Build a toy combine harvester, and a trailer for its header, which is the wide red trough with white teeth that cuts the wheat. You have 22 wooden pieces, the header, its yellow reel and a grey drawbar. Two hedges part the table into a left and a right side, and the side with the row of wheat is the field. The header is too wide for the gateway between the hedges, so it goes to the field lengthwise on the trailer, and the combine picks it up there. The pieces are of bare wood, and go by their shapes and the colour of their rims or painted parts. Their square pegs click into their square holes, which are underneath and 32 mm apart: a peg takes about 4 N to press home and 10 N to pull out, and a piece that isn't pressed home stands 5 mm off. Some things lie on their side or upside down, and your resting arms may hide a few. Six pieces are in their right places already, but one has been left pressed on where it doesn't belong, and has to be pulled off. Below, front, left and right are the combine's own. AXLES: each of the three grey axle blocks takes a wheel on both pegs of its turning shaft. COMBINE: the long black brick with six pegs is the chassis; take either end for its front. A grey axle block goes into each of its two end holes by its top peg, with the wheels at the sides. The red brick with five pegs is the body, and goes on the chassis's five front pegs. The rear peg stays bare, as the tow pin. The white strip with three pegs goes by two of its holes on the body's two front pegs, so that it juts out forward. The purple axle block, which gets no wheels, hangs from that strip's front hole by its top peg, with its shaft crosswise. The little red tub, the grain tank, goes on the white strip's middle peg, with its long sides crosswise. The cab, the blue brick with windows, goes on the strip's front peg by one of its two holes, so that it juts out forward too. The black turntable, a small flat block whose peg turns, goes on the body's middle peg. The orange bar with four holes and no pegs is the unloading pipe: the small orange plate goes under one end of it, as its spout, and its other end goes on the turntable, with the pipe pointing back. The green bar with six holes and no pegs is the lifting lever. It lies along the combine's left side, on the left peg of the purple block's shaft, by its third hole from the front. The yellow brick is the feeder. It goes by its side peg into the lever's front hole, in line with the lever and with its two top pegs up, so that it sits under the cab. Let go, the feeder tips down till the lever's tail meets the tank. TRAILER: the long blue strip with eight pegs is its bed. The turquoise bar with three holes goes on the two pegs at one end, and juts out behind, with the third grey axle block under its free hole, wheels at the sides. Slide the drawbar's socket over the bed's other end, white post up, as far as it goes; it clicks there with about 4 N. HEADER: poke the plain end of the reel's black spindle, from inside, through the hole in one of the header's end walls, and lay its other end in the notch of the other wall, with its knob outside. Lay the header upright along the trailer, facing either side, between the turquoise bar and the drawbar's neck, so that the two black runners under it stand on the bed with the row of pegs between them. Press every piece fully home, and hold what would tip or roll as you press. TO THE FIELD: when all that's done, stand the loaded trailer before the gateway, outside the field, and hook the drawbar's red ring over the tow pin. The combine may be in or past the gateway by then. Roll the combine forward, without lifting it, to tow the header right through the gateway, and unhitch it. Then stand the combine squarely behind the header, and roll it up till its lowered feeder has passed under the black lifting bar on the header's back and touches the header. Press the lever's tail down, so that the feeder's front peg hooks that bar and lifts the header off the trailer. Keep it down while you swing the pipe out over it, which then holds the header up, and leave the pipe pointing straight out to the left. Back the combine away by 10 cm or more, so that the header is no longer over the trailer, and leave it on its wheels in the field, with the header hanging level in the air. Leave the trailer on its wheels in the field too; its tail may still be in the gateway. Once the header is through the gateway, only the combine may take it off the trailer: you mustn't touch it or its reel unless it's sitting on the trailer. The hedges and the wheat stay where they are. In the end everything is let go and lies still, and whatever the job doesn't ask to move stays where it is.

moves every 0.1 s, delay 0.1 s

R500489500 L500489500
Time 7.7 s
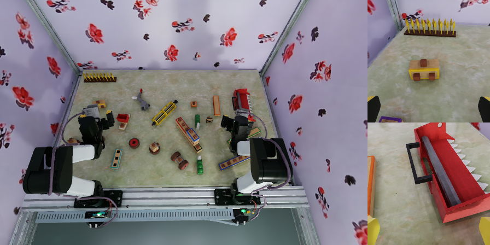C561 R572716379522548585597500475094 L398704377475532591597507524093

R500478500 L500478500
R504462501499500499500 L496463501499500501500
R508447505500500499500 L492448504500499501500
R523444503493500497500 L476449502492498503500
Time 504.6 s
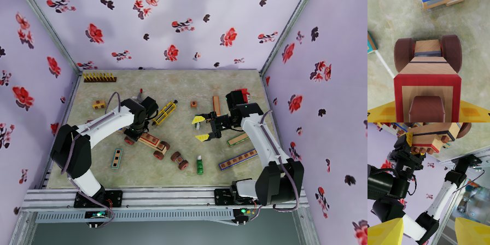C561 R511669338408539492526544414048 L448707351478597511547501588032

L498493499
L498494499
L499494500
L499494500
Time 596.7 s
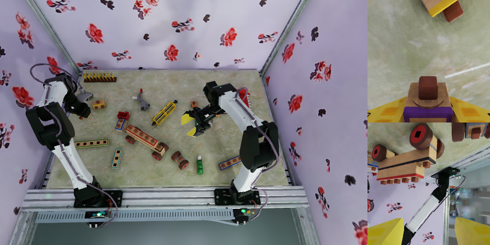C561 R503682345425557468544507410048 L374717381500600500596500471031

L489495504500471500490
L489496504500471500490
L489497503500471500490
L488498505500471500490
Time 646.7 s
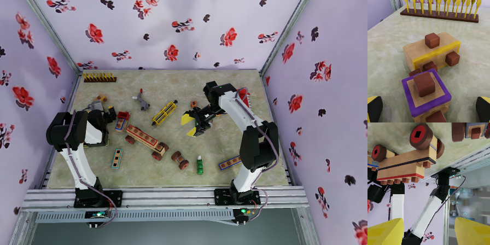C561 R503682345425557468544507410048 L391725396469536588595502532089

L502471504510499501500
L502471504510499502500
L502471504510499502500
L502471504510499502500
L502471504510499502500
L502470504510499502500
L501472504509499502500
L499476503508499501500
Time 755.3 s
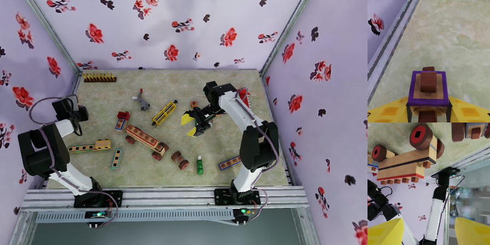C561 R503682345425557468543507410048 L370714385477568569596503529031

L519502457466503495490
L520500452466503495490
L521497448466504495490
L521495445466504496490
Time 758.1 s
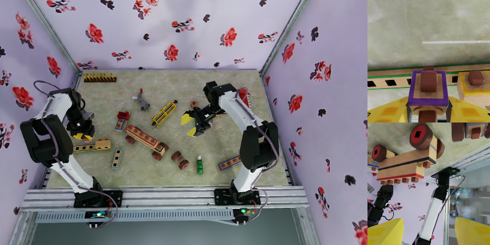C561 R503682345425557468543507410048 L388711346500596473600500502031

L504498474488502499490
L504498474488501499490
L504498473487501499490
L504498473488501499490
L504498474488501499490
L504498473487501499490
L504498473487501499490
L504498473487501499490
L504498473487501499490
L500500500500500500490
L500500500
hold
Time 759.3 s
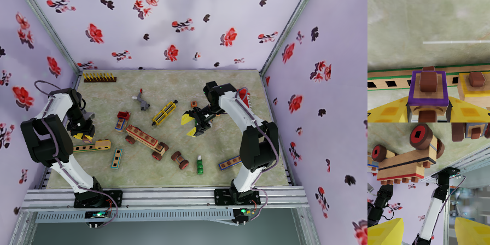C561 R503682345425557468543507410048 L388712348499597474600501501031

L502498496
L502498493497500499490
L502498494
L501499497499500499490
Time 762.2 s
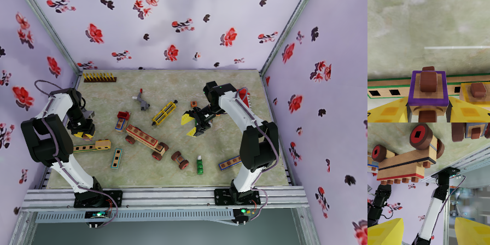C561 R503682345425557468543507410048 L387713349498597477600502501031

L505495479491500499490
L505495478490500499490
L505495477490500499490
L505495477490500499490
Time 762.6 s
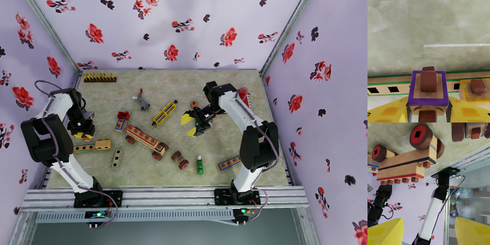C561 R503682345425557468543507410048 L388712348499597475600501501031

L505496477490500499490
L505496476489500499490
L505495476489500499490
L505495476489500499490
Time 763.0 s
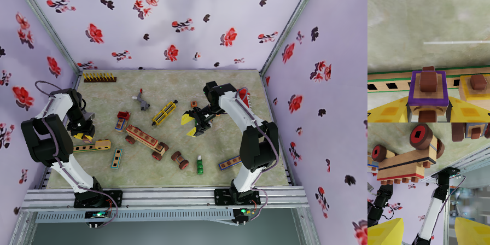C561 R503682345425557468543507410048 L388712346499596472600501501031

L506495476489501499490
L506495476489501499490
L505496477490500499490
L505496479491500499490
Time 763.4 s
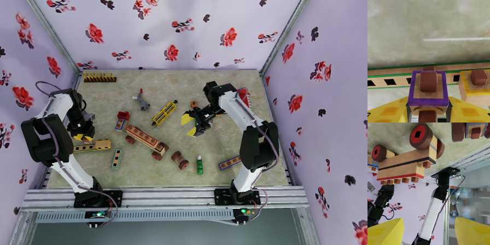C561 R503682345425557468543507410048 L388712345499595470600501500031

L505496480491500499490
L504495481492500499490
L504495482492500499490
L504495482492500499490
L504495482492500499490
L504495482492500499490
L504495482492500499490
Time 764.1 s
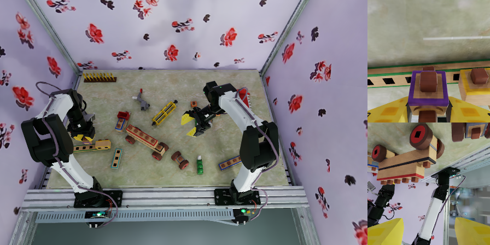C561 R503682345425557468543507410048 L388712344499595469600501500031

L504495483493500499490
L503496487494500500490
L502496492497500500490
L501497496
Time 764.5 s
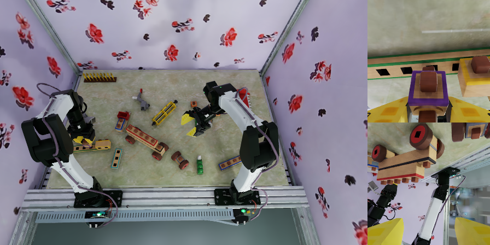C561 R503682345425557468543507410048 L389712341500593464600500500031

L501497497
L501497497
L501498497
L501498497
L501497497
L501497498
L501497498
L501497498
L501497498
L501497498
L501498498
L500498499
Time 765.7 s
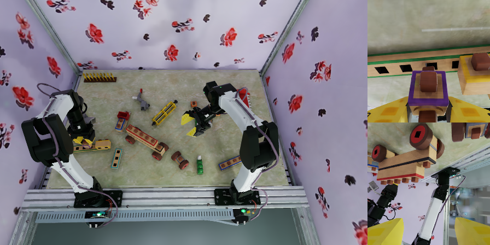C561 R503682345425557468543507410048 L389712340500593463600499500031

L500498499
hold
L501499499503501502490
L501501499506502503490
L502501500510502504490
L500500506514502505490
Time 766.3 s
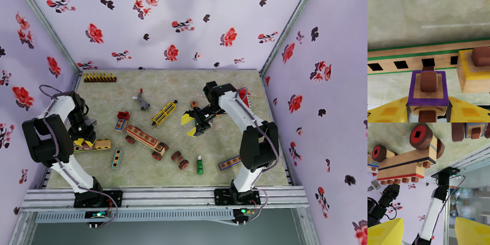C561 R503682345425557468543507410048 L391712338500592461600500498031

L498499511514502504490
L496499513511501503490
L496500513509500502490
L496500512508500502490
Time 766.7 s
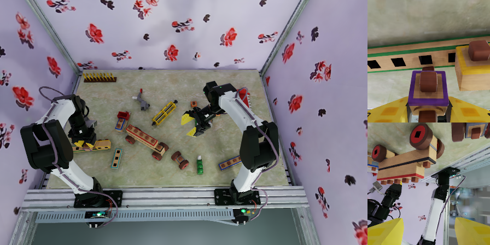C561 R503682345425557468543507410048 L391712337497594467600502497031

L497499510507500502490
L497499510507500502490
L497499510507500502490
L497499510507500502490
L497498510506500502490
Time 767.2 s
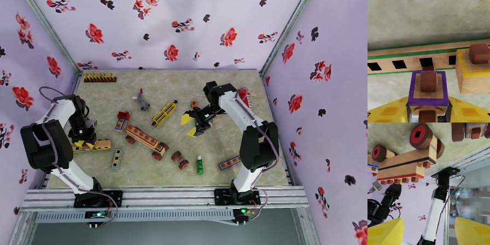C561 R503682345425557468543507410048 L391713337497594467600502497031

L497498509506500502490
L497498509506500502490
L497498509506500502490
L497498509506500501490
L497498510506500501490
L498498509506500501490
L498498509506500501490
L498498508506500501490
L498498508506500501490
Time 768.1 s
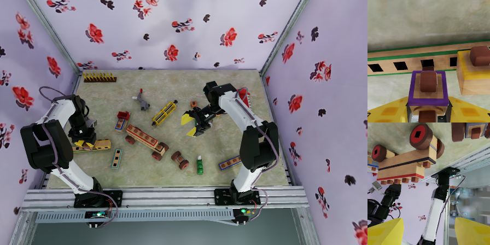C561 R503682345425557468543507410048 L391713338496595468600503497031

L498498507505500501490
L498498507505500501490
L498498507505500501490
L498498507505500501490
L498498507505500501490
L498498507505500501490
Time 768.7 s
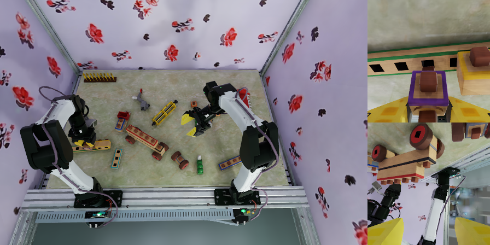C561 R503682345425557468543507410048 L391713338496595469600503497031

L498499506504500501490
L499500504
L499501502
hold
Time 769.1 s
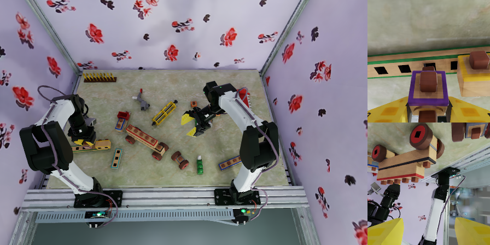C561 R503682345425557468543507410048 L390712339495596472600504497031

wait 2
L500501501
L500502501
L500504501
L500505501
L500505501
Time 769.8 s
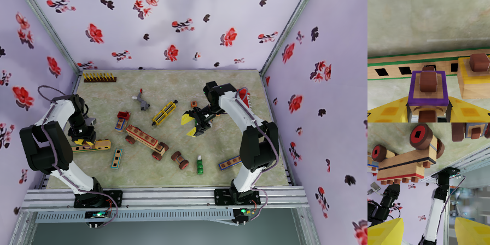C561 R503682345425557468543507410048 L390712340495596473600504497031

L500506501
L500505500
L500504500
L500503500
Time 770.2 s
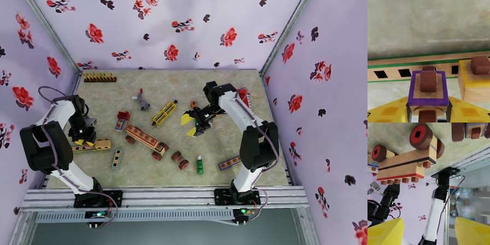C561 R503682345425557468543507410048 L390713340495596473600504497031

L500503500
L500503500
L500503500
L500503500
L500502500
L500502499
L500502499
L500502499
L500502499
L500502499
L500502498
L501502497
L501502496
L501501496
L501501495
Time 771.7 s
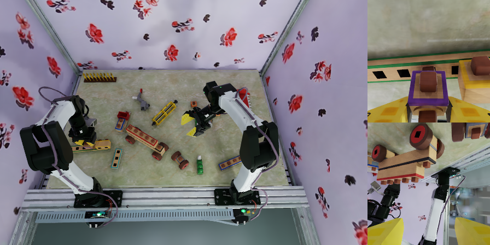C561 R503682345425557468543507410048 L390714339495596473600504497031

L502501494
L502501492
L502501491
L502500492
L502500493
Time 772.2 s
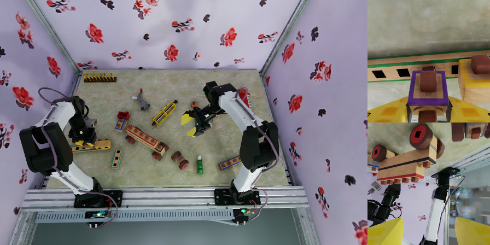C561 R503682345425557468543507410048 L390714339495597475600505497031

L502500493
L502500493
L502500493
L502500493
L502500493
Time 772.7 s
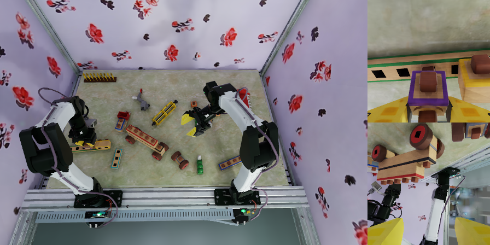C561 R503682345425557468543507410048 L390714339495597475600505497031

L501500495
L500498500
L500497502
L500496502
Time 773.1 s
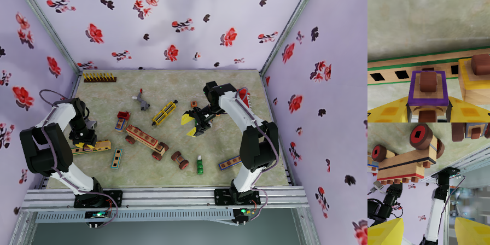C561 R503682345425557468543507410048 L391715337495596472600504497031

L500496502
L500497501
L500497502
L500497502
L500497502
L500497502
L500497502
L500498502499500499490
L500499502
L500499502497500499490
L500500502495500498490
L499501503494500498490
L499502505494500498490
L499502504494500498490
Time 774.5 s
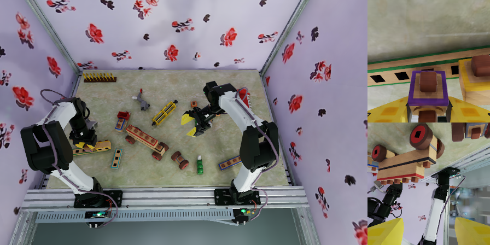C561 R503682345425557468543507410048 L391715336496595468600503497031

L499502504494500498490
L500502503496500498490
L500502503
L500502503
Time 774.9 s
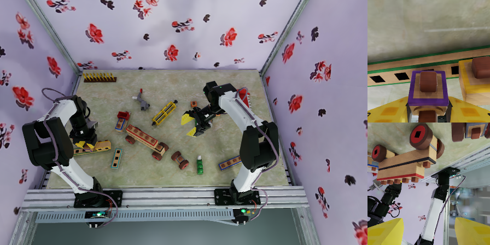C561 R503682345425557468543507410048 L391715337497593464600502497031

L500502503
L500502503
L500502503
L500502502
L500502502
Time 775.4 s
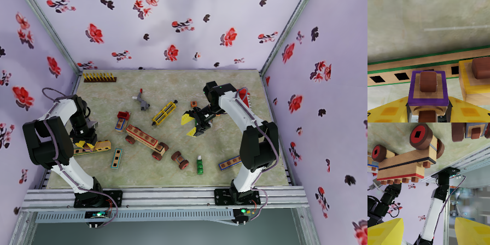C561 R503682345425557468543507410048 L391715337498593463600501497031

L500502502
L500502502
L500502502
L500502502
L500502502
L500501502
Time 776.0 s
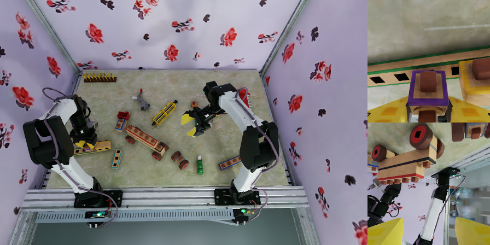C561 R503682345425557468543507410048 L391715337498593462600501497031

L500501502
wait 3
L500505503502500500490
L500510505
L500514508503500500490
L500517511505499499490
L500516511506499499490
L501518513507499499490
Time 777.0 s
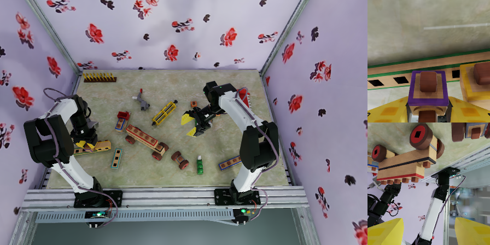C561 R503682345425557468543507410048 L391716337498592461600501496031

L502518513506499499490
L502518512506499499490
L501518512506499499490
L501518512506499499490
L501512508504499500490
L501507504503499500490
L501503501501499500490
L500499499501499500490
L500496499
L500492499
L501493499
L501493499
L501493499
L501493499
L501493499
L501493499
L501493499
L501494500
L501494500
L500495501
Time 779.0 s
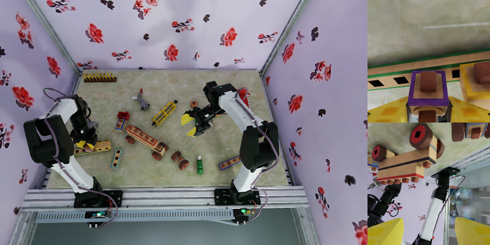C561 R503682345425557468543507410048 L391715337498592461600500496031

L500496500
L500497501
L500497501
L500497501
L500497501
L500497500
L500497500
L500498500
hold
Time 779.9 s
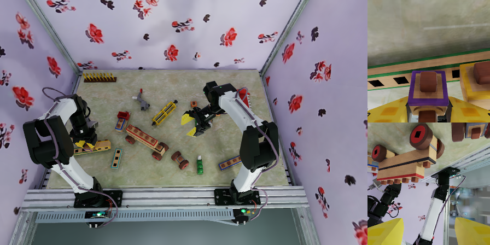C561 R503682345425557468543507410048 L391715337498592462600501496031

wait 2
L500501500500495500490
L501502500500491500490
L500501500503488501490
L499501501506486501490
L498498501511489502490
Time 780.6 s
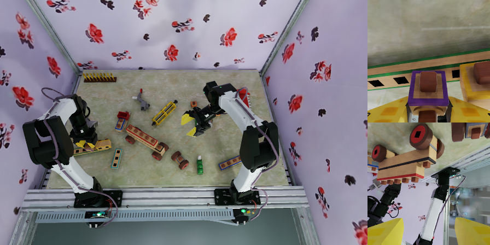C561 R503682345425557468543507410048 L392714337500593463600500502031

L497498502516492503490
L497502503519495503490
L496506506521496503490
L495509510522497504490
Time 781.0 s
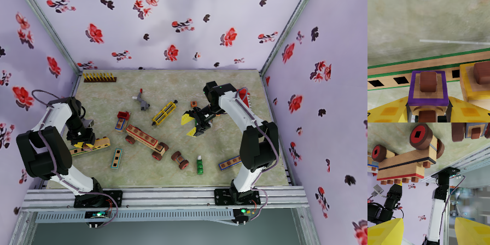C561 R503682345425557468543507410048 L392711336500598479600502509031

L494511513523498504490
L494511515524499504490
L493510517525499504490
L492509518526500505490
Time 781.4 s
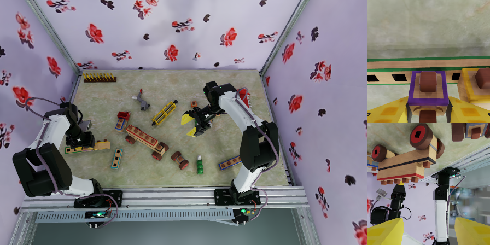C561 R503682345425557468543507410048 L392711335497600496599503511031

L492508520527500505490
L491508521527501505490
L491508522527502505490
L491509525527506505490
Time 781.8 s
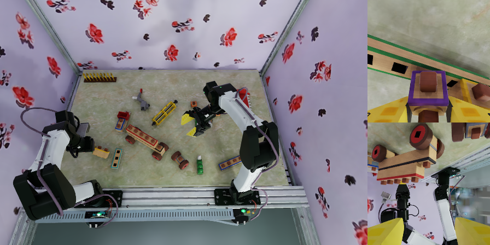C561 R503682345425557468543507410048 L392712333494599515599504512031

L491510529528508505490
L492511533529510504490
L491506531529512504490
L490499530530513504490
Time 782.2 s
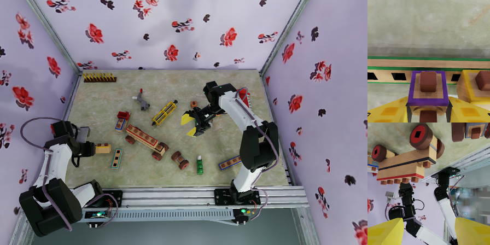C561 R503682345425557468543507410048 L392716333495595532600503508031

L490497529530514505490
L492497527529515505490
L493497526529516505490
L493497524529516504490
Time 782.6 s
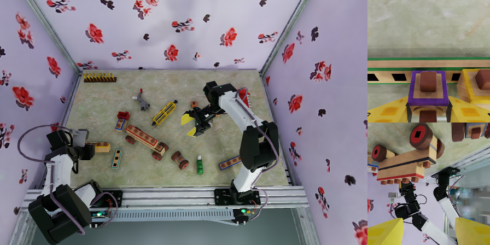C561 R503682345425557468543507410048 L390718335499586551600502500031

L494498522529516504490
L495498520528516503490
L496498520528517503490
L496498519528517503490
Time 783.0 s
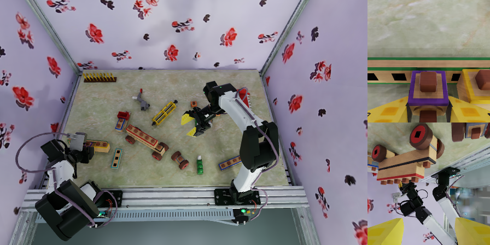C561 R503682345425557468543507410048 L389720337506573568600501491031

L496497517529517503490
L498498514527516503490
L499500512526515503490
L500498510522513504490
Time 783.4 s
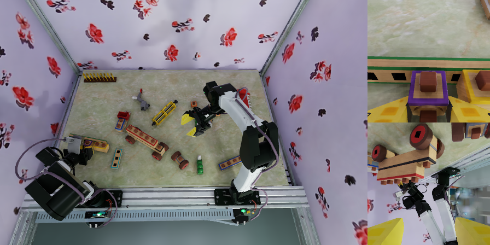C561 R503682345425557468543507410048 L387721340517558580598498480031

L500499508521512504490
L500500506520511504490
L500498505517509504490
L501497504513506505490
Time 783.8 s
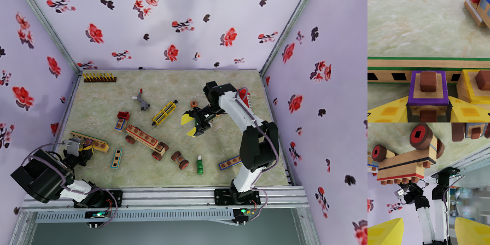C561 R503682345425557468543507410048 L387723342527544586596499471031

L501496503509504506490
L501496502508503505490
L502497502507503504490
L502497501507503504490
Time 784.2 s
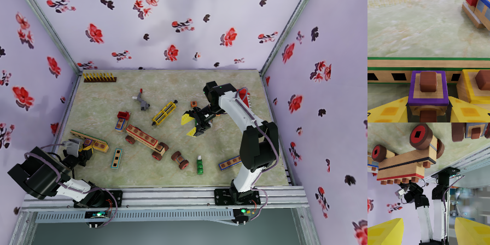C561 R503682345425557468543507410048 L386723342527542587595502470031

L502498501506503503490
L502498501506503503490
L502498501506502503490
L502498501506502502490
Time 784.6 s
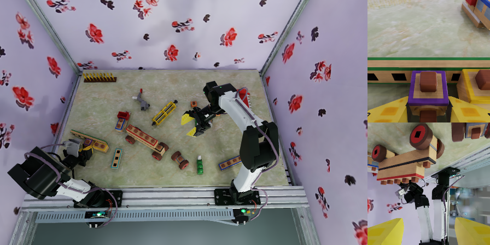C561 R503682345425557468543507410048 L386723342527542587595503469031

L503498501506502502490
L502498501506502502490
L502498501506502502490
L503498501506502502490
L502499501506502502490
L501501500506501501490
L501502499506501501490
L501503499506500501490
L501501499506500501490
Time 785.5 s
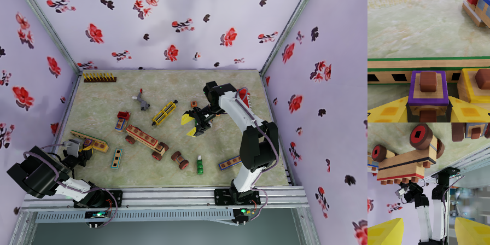C561 R503682345425557468543507410048 L386723342526542587595504469031

L502500499506500501490
L502500499505500501490
L502500499505500501490
L502501499504500500490
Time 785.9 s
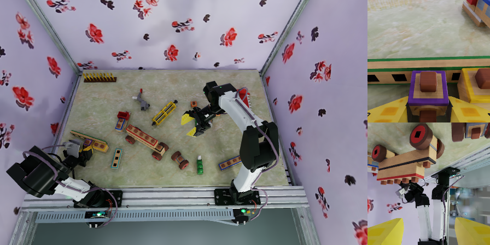C561 R503682345425557468543507410048 L386723342526541588595505469031

L502500499504501500490
L502501499504501500490
L502501499504500500490
L502500499504500500490
L502501499504501500490
L502501499504501500490
L502500499504501500490
L502500500504500500490
L502500500504500500490
R506498506504497498500 L502500500504501500514
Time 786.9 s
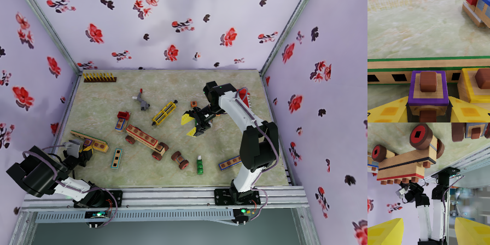C561 R503682345425557468543507410048 L386723342526540588595505470031

R513496513509494497500 L502501499504501500509
R518500520515490495500 L502494499503501500508
R523508522517488493500 L502488499
R524516520517485491500 L501479500502500501500
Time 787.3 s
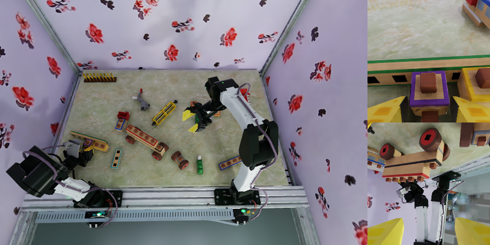C561 R505680350426561471548516414048 L386723342526540588595504470040

R524519520517483490500 L498473501502500501500
R525520520518482489500 L498474501501500501500
R526521520518481489500 L499479500499500499500
R527521520517480489500 L501490499498500498500
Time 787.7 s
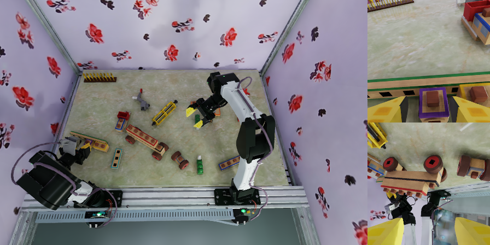C561 R510685357435571473561527426048 L386714342525540588595507470040

R527522521517480489500 L501498499
R528523521516479488500 L500502499
R529523521516478488500 L498502501
R530523522515478488500 L497500502
